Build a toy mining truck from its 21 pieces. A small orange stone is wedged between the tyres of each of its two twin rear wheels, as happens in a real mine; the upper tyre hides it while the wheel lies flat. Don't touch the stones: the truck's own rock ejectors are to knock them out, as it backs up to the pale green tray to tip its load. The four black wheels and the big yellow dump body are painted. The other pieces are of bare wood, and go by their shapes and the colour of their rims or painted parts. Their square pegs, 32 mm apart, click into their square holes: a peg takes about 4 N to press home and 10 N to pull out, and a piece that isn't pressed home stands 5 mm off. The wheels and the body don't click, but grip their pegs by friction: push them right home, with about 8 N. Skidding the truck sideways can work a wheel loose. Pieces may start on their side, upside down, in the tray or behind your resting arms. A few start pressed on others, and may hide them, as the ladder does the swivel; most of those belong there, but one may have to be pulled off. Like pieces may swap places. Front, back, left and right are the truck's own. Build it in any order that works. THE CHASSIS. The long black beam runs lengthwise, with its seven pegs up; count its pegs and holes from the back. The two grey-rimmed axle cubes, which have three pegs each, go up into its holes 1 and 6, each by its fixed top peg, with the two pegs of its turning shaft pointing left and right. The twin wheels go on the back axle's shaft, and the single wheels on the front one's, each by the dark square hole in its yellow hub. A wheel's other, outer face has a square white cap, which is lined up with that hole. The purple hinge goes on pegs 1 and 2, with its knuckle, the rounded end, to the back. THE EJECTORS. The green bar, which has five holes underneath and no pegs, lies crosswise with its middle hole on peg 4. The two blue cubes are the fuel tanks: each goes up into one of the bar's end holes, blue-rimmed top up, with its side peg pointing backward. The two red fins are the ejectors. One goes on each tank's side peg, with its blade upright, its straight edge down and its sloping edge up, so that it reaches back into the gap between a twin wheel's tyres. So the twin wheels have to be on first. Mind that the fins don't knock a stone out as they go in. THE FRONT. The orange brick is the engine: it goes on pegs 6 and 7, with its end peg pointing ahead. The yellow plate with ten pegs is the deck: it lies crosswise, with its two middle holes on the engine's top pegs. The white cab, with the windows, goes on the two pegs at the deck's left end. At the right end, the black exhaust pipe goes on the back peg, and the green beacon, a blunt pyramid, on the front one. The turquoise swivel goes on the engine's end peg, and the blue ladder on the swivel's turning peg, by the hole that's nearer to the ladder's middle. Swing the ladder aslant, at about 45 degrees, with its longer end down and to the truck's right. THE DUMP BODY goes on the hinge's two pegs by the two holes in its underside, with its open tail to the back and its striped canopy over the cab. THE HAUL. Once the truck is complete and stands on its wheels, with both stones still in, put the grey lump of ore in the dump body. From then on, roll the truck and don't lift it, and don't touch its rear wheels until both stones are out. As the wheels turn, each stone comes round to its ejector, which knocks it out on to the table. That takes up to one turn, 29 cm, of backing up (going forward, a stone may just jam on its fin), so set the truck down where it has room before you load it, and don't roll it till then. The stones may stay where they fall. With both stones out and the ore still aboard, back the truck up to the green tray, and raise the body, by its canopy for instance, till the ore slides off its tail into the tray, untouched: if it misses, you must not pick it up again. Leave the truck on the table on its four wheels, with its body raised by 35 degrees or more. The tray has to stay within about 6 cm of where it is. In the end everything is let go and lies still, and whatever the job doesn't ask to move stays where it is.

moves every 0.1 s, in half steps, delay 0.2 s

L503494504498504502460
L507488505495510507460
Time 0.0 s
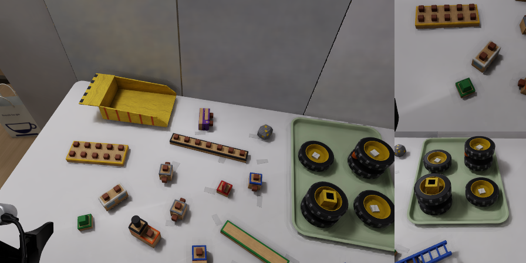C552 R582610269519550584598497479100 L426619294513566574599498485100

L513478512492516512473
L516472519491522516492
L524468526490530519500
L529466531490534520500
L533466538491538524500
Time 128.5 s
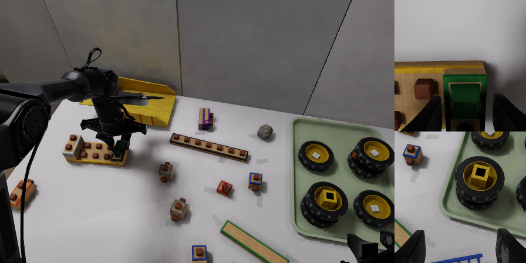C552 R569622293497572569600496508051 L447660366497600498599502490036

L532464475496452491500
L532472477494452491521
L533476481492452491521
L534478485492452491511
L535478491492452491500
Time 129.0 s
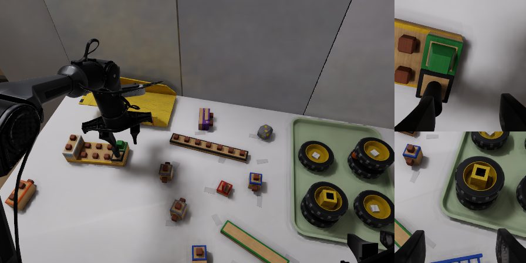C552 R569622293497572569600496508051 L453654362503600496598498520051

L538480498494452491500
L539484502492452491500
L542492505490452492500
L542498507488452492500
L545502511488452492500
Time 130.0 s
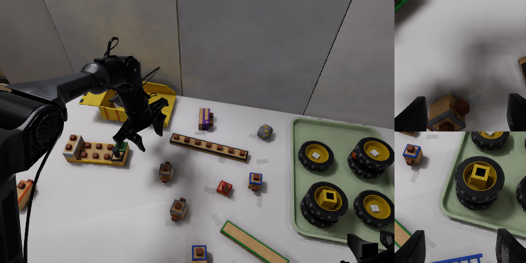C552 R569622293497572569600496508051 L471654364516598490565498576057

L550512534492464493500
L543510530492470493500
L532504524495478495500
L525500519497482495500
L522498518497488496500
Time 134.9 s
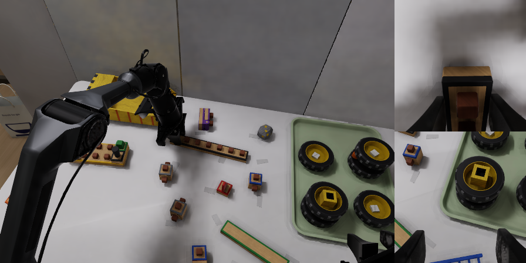C552 R569622293497572569600496508051 L488668376526596490531501595031

L504462497
L502452502
L501450504
L501466504
L501480504
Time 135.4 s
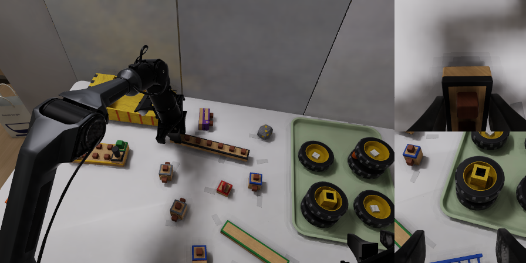C552 R569622293497572569600496508051 L488664375526596489531502595031

L501490504
L501492504
L501492504
L501492504
L501492504
L501494504
L501494504
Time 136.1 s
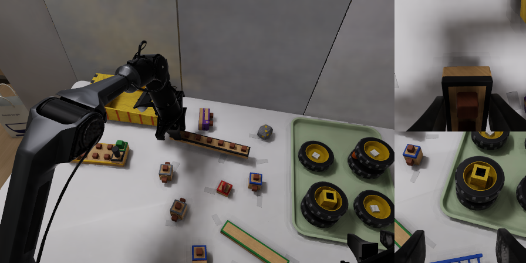C552 R569622293497572569600496508051 L488661375526596490531502595031

L500496502
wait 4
L508492490
L514484479
L523478456
L530476439500502500490
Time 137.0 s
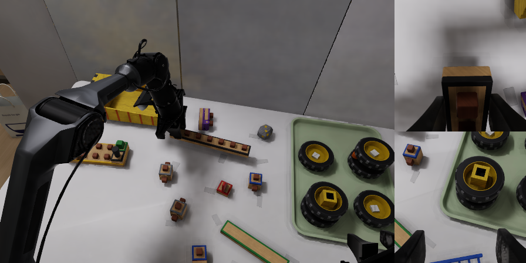C552 R569622293497572569600496508051 L489659375525596491532500595031

L529476426
L527478425500502498490
L524480430
L518484429500502498490
L516484423
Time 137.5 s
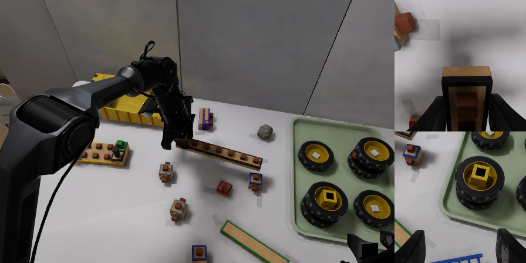C552 R569622293497572569600496508051 L493653363525596489534502594031

L514486421
L512488420500500498490
L507490417
L504492422499502496490
L500494420
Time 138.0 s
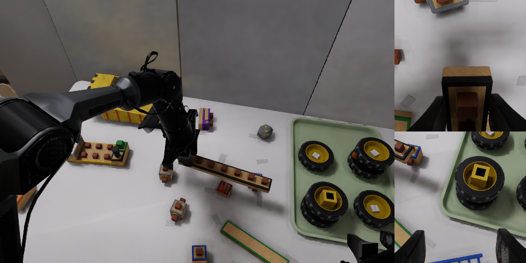C552 R569622293497572569600496508051 L496648345524597489536502593031

L498496421
L497500435
L494504444500500498490
L494506452
L493508457
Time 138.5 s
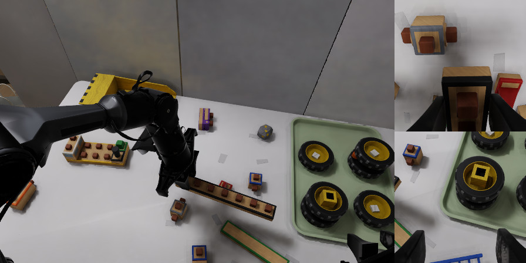C552 R569622293497572569600496508051 L495646329524596489539501592031

L495508468
L498516480
L499520488
L498524490
L498522492
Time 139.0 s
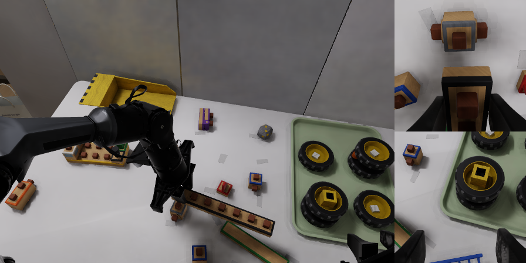C552 R569622293497572569600496508051 L493646322524596489539501592031

L499520494498500498490
L499520496
L500522498
L498522500
L498520500
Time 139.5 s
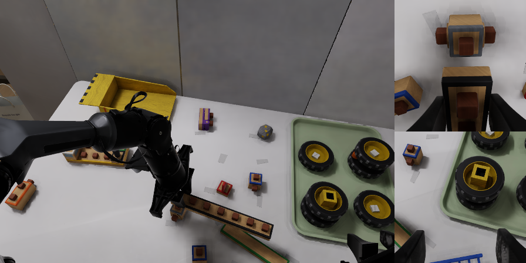C552 R569622293497572569600496508051 L493649321525596489538501592031

L498518500
L498518498
L498518498
L498516498
L498516498
L498516498
L498516498
L498516498
L498514498
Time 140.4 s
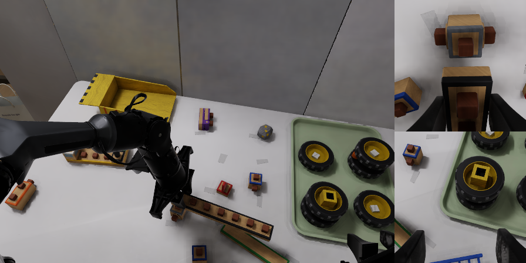C552 R569622293497572569600496508051 L493650320525596489539500592031

L498508500
hold
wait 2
L497508505
L495514507
L493518508502498500490
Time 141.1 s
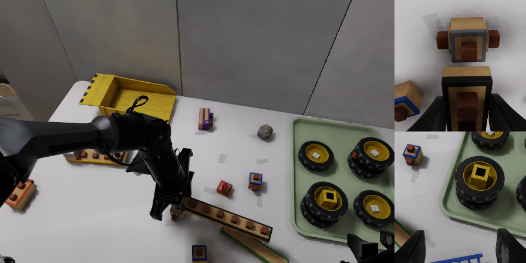C552 R569622293497572569600496508051 L493651320525596488539501592031

L493518508
L495512505
L499510504
L498512502
L500512502
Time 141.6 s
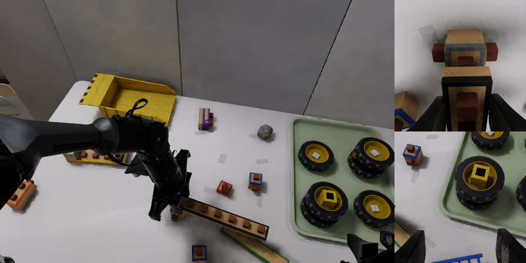C552 R569622293497572569600496508051 L491654321525596489538501592031

L500512500
L500508500
L500504500
hold
hold
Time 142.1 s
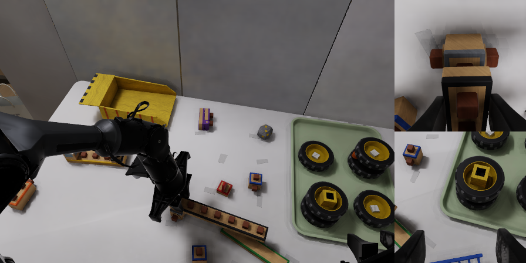C552 R569622293497572569600496508051 L491656322525596489538500592031

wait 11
L498500498
L498504498
L498506500
L500506500
L500508500
L500508500
L500508500
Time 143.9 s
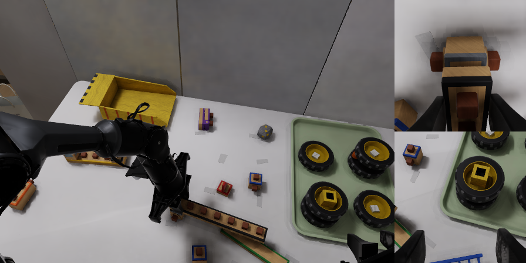C552 R569622293497572569600496508051 L491657322525596489538500592031

L500506500
hold
hold
hold
L500504498
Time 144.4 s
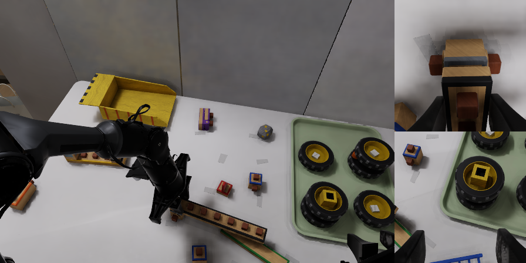C552 R569622293497572569600496508051 L491658322526596489538500592031

L498508498
L498510498
L497512496
L497514496498500502490
L495516497
L495516495497502505490
L495516495
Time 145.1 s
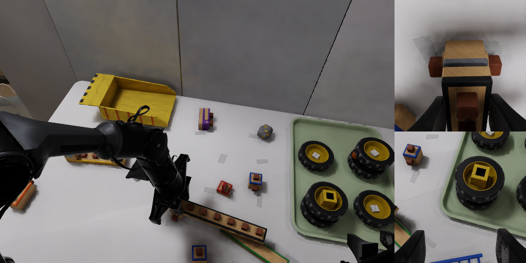C552 R569622293497572569600496508051 L491659322526596490538500593031

L494516493
L494518493
L493518495
L493518495
L493518495
L494518493
L494518493
L495518495
L493518495
L493518495
L493518495
L495518495
L494518493
L494518493
L493518495
L493518495
L493518495
L494518493
L492518493
L497506496
L502496500500500500490
L502498500500500500521
L500500500500500500521
L500500500500500500517
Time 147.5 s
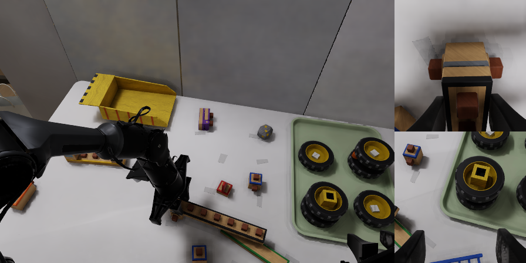C552 R569622293497572569600496508051 L491660322526596489538500593032

hold
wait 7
L500486500
L502470498
L500446502502504500500
L499422506504506499500
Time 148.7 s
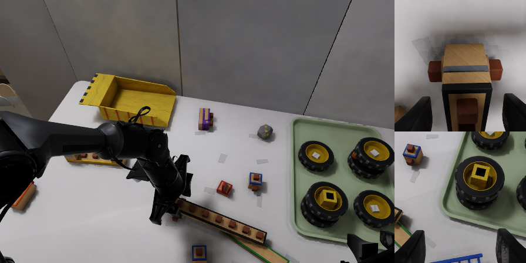C552 R569622293497572569600496508051 L491660321526596489538500593050

L497436517509520502500
L493460524513532503500
L490480529515542505500
L489488533515546505500
L487494535513546505500
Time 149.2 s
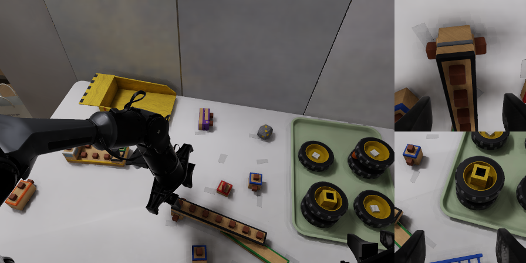C552 R569622293497572569600496508051 L491650323525596490547497588050

L487498535514546507500
L485500534514548507507
L485500536514548507507
L485498536512548508500
L485498536512546508500
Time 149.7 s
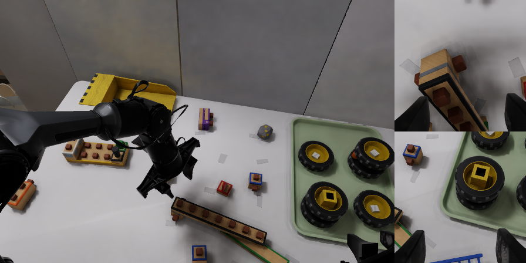C552 R569622293497572569600496508051 L489650329519598492572492569055

L483498536512546510500
L481498537512548510500
L482498539510548510500
L482498539510548510500
L481496537510548510500
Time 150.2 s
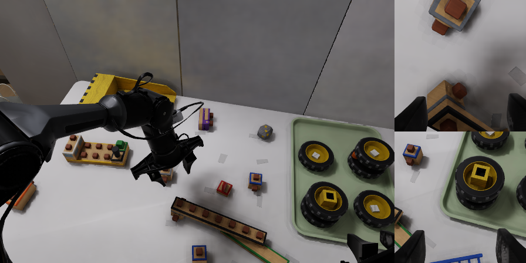C552 R569622293497572569600496508051 L486651336512599494591492542057

L479496537508546511500
L479496535508544511500
L481496535506542509500
L482496530506538509500
L483496528506534509500
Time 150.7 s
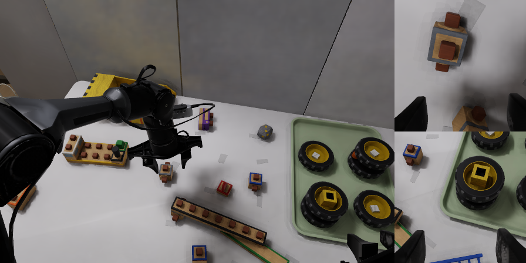C552 R569622293497572569600496508051 L483651342505600496599495514057

L487502523506526507500
L488504521505520505500
L492504518503516504500
L495506515503510504500
L497508513504508501500
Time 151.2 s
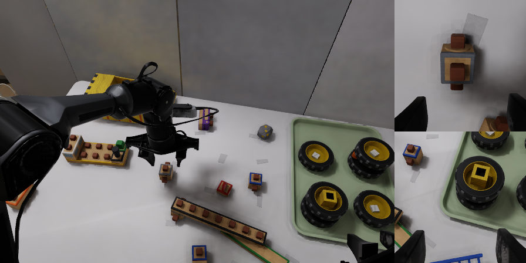C552 R569622293497572569600496508051 L480653347500600498600500492057

L498510511504506501500
L498506509
L498504509
L497500507
L497500507
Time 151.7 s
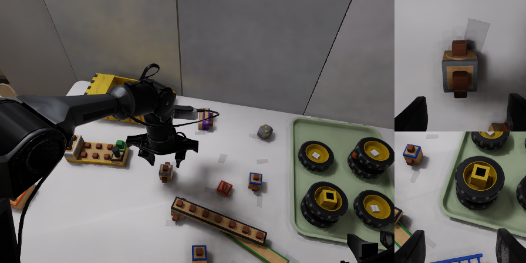C552 R569622293497572569600496508051 L479655348499600498599500488057

L497498507
L497498507
L497498507
L497498507
L497498507
L497498505
L499498504
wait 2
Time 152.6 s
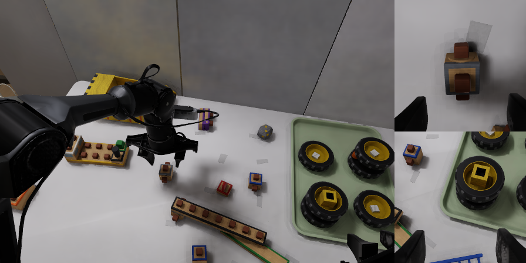C552 R569622293497572569600496508051 L479655348499600499599501487057

hold
L500514502
L500528502
L498544502
L496554501
L496552501
L498548500
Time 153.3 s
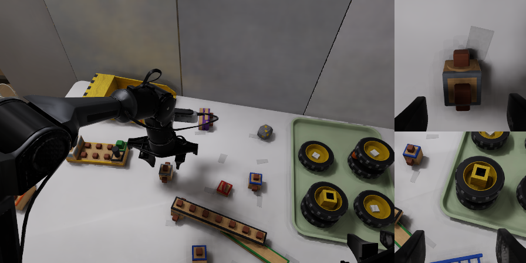C552 R569622293497572569600496508051 L479659349499600499599501487057

L500540500
L500534500
L500526500
L500520498
L498512498
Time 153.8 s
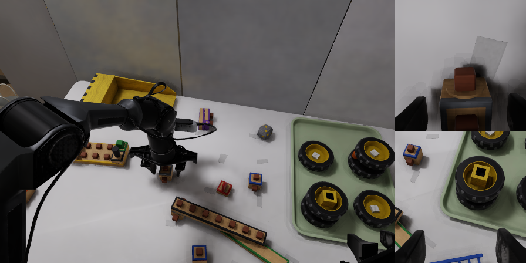C552 R569622293497572569600496508051 L479668349499600499599501487057

L498508498
L498504498500500500460
L499504496500500500460
L499504496498500500460
L500502498498500502470
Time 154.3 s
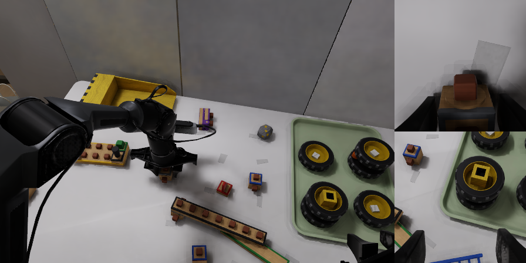C552 R569622293497572569600496508051 L479670349499600500599501487037

L499502496498500502470
L499502496498498500470
L499492496
L499482496
L499468494
L500454498
L502446500
L502446502
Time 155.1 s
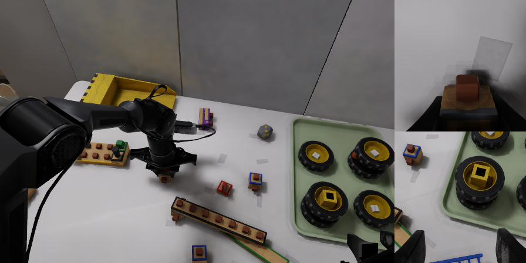C552 R569622293497572569600496508051 L478669349499600499599501487031

L502462500
L502476500
L502484500
L502486502
L504486501
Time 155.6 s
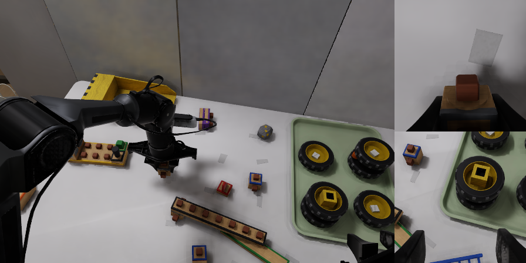C552 R569622293497572569600497508051 L478663349499600499599501487031

L504488501
L502490502
L502490500
L502490500
L502492500
L502492500
L502492500
L502492500
L502492500
L502492500
L502494500
L502496500
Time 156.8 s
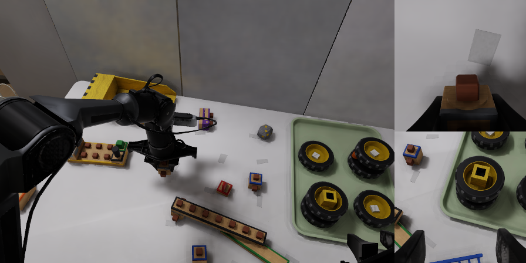C552 R569622293497572569600497508051 L479662349499600499599501487031

hold
hold
L508492500500494500490
L515486501500488500490
L521488502500478500490
L529494500500472500490
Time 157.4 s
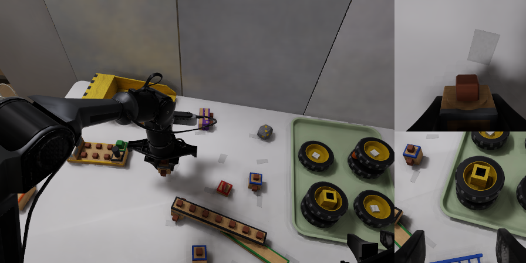C552 R569622292497572569600497508051 L479661349499600499599501489031

L537500500498464498490
L541506500498458500490
L542510497496454501490
L544510495496452501490
L543512493496452501490
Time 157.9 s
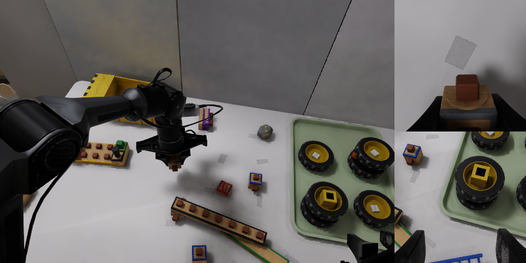C552 R569622292497572569600497508051 L485658350501600500600499508031

L543512493496450501490
L539512492496454501490
L537514492496456503490
L529530494496466503490
L523542495498474502490
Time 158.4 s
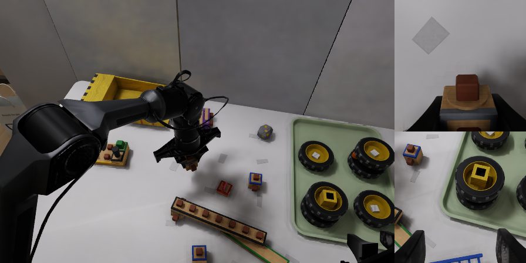C552 R569622292497572569600497508051 L495658350502600500591499541031

L513542495498484502490
L510540498500490502490
L506536501
L504536501
L502536498
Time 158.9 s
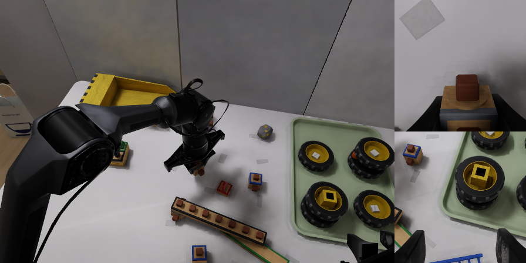C552 R569622292497572569600497508051 L499662349500600498583501556031

L499534496
L499534494
L499534494
L499530494
L499526494
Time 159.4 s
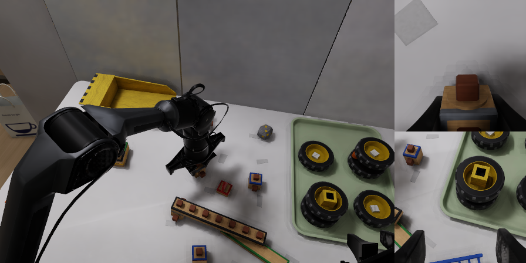C552 R569622292497572569600497508051 L500666349501600499582500557031

L499520494
L499518494
L497518495
L497518495
L499518494
L499518494
L497518495
L497516495
L499516494
L499516494
L499516494
L497516495
L499506496
L502496500500500500490
L502498500500500500521
L502500502502500500521
L502500502502500500517
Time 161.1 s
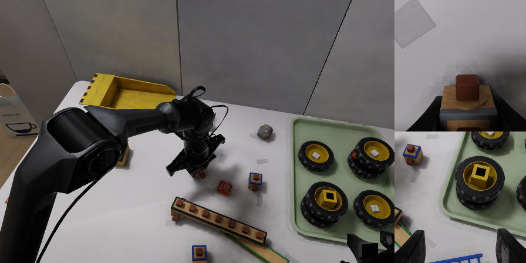C552 R569622292497572569600497508051 L500668350501600499582499557032

hold
hold
hold
hold
hold
hold
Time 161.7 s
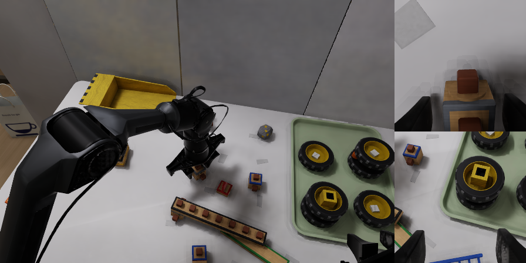C552 R569622292497572569600497508051 L500668350501600500582499557050

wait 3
L500484498
L500468500
L502444498500506500500
L503428493500510500500
L507442486500526500500
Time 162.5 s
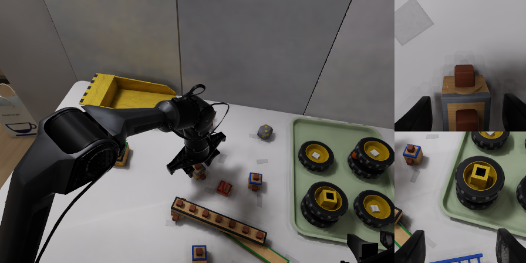C552 R569622292497572569600497508051 L500665350502600501582498557050

L510464481500538500500
L512484477500548500500
L513492475498550498500
L513494473498552498507
L512496471498550498507
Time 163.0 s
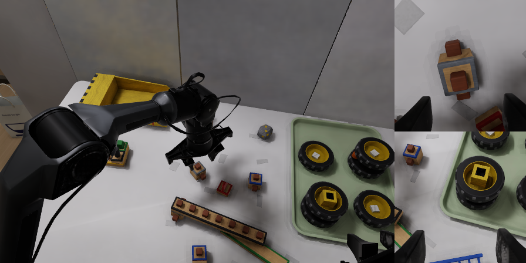C552 R569622292497572569600497508051 L502655348502600502592497539050

L512496471500550498500
L512496471500550498500
L512496471500550498500
L515496472499550496500
L517496472499550496500
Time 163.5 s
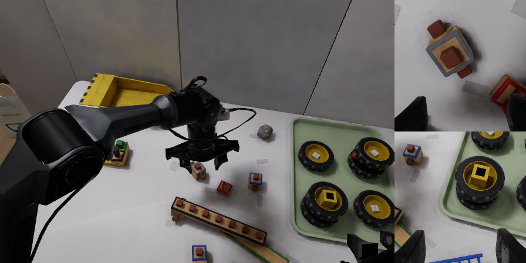C552 R569622292497572569600497508051 L503654343503600501600497505057

L517496472501550496500
L515496472501550496500
L515496472501550496500
L515496472501550496500
L515496472501550496500
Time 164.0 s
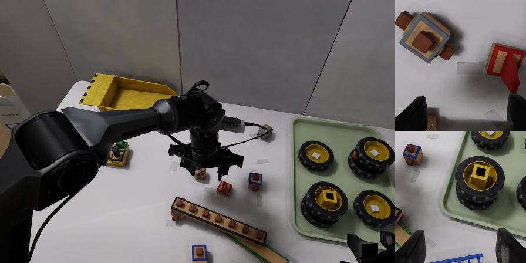C552 R569622292497572569600497508051 L505653339504600500597496474057

L513496473501550496500
L513496473501550496500
L513494473503550493500
L513494473503550493500
L513496473503550493500
